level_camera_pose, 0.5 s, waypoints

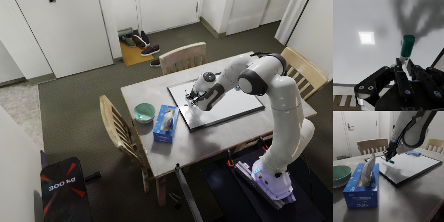R 180 1151 1027, -16 92 36, -91 -1 -41, 18. Camera 1210, 0 78 62, 100 0 0
R545788507484592536409499459018

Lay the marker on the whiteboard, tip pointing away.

R544794510484592537408500461000
